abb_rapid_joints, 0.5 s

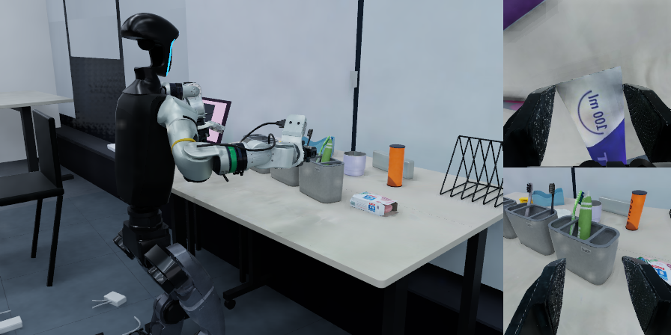R joints 21 -63 -32 -7 63 12 40, 276 -286 174, 88 46 -15, 46 -89 -2, 45. L joints -77 74 -66 14 -98 79 7, 280 241 64, 12 -3 -99, -29 -96 -1, 52. Camera -510 -1138 450, 56 78 -27, 81 -59 -1
T_ROB_R: MoveAbsJ [21.3,-62.7,-31.6,-6.9,63.2,11.7,40.4], vmax, fine, tool0;
T_ROB_R: g_MoveTo 44.5;
T_ROB_L: MoveAbsJ [-76.5,73.8,-66.3,13.9,-97.8,79.0,6.9], vmax, fine, tool0;
T_ROB_L: g_MoveTo 52.1;

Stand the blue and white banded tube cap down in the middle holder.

T_ROB_R: g_MoveTo 45.0;
T_ROB_L: MoveAbsJ [-77.0,74.1,-65.8,13.7,-98.0,79.2,6.1], vmax, fine, tool0;
T_ROB_L: g_MoveTo 11.2;
